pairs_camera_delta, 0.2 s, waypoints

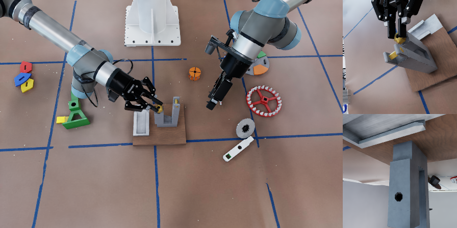R -48 -27 730, 84 54 7, 47 -78 41, 26. L 120 -34 692, -45 77 46, 22 -40 89, 88. Camera 804, 4 -43 -90

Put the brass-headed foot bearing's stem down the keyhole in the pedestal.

R: position x=+0 y=+2 z=+3 grip=-26 | L: rotation rx=+0.0 ry=+0.1 rz=+0.0 grip=-1
